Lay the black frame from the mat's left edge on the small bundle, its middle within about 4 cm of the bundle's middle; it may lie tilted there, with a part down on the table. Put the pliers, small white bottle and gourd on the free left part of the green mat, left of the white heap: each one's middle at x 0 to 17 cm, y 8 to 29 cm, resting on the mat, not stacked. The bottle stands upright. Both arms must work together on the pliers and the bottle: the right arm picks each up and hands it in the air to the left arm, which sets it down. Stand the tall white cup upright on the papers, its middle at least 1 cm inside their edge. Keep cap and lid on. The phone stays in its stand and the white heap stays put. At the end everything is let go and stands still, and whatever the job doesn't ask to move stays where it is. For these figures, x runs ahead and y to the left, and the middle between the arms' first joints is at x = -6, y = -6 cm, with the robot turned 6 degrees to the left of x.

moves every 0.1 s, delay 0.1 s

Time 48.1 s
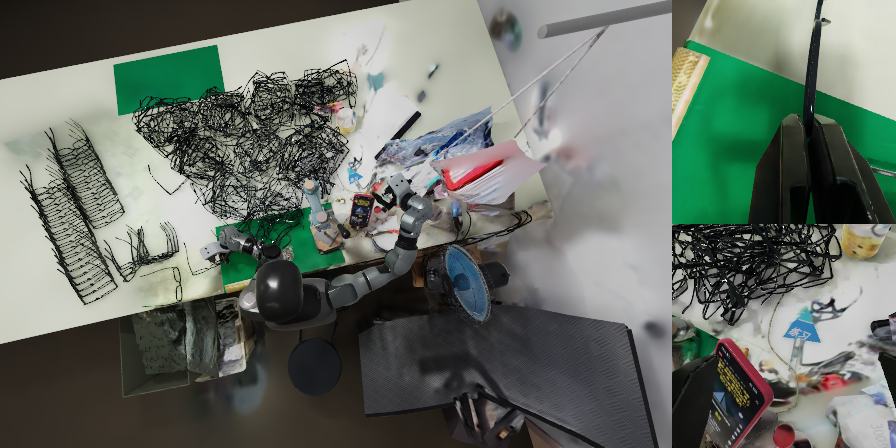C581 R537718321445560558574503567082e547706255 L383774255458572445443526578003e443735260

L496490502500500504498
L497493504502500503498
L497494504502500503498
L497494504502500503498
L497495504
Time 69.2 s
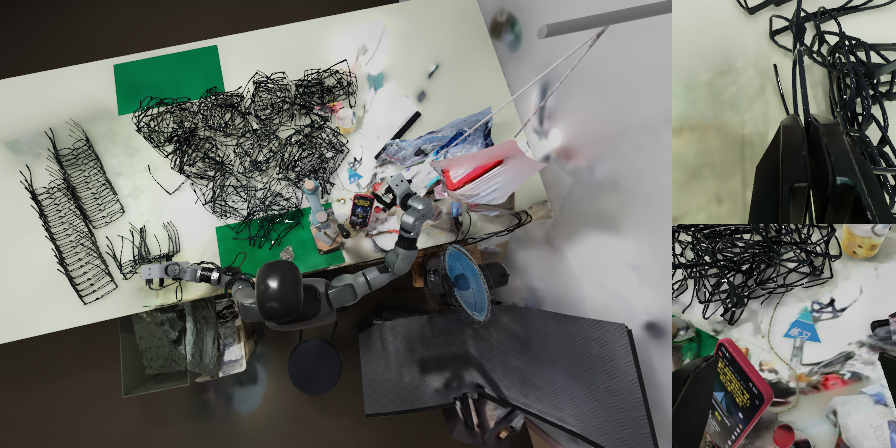C581 R537718321445560558574503567082e547706255 L321763246411545496493496600003e406740239

L501502500
hold
hold
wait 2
L500505500
L501510500501500499498
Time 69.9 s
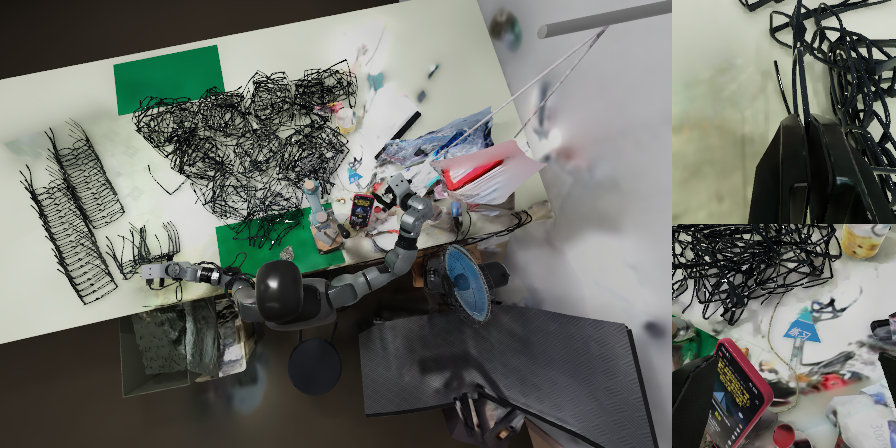C581 R537718321445560558574503567082e547706255 L321763246411546496494497600003e406741239

L501513500501500498498
L500513499
L500509499
L499504498
L500504498
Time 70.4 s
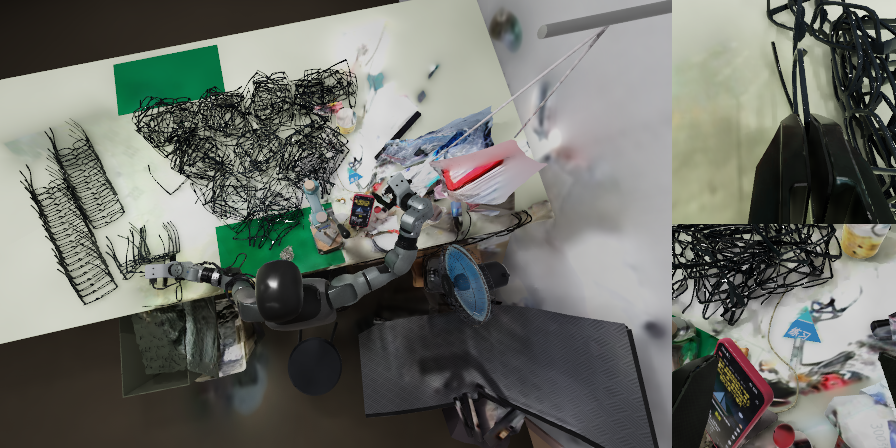C581 R537718321445560558574503567082e547706255 L321768246412547497494496600003e407741238

L500504498500500499520
L500503499500500498520
L500502499500500499514
hold
L499498499
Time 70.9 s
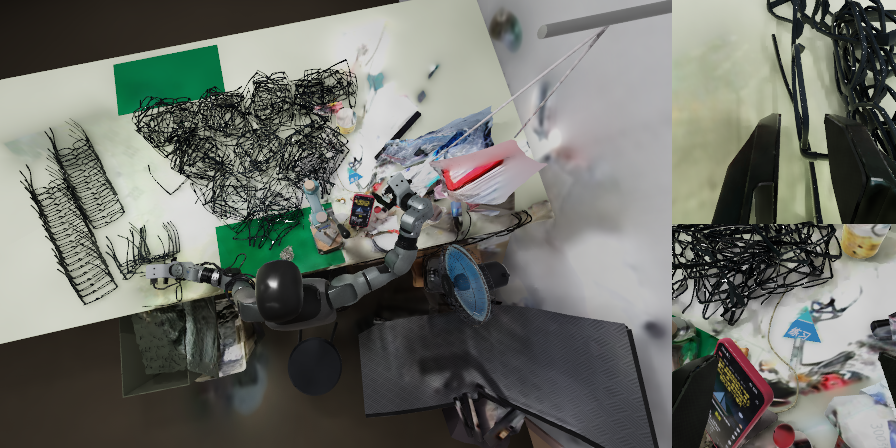C581 R537718321445560558574503567082e547706255 L322769246413548497495497600021e407741238

hold
hold
L503494499501499500515
L506489500501499500515
L509486500500500500508
L510487500
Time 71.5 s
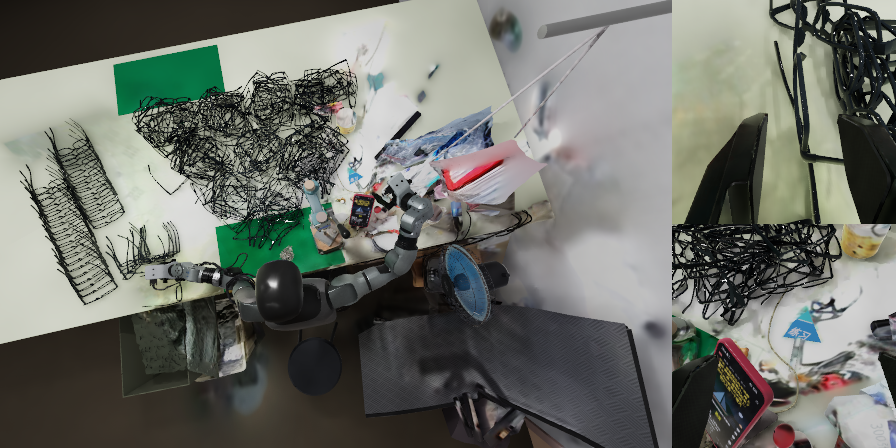C581 R537718321445560558574503567082e547706255 L323766246412548497493495600035e408742239

L511486501
L511485501
L507490501
L503495500
hold
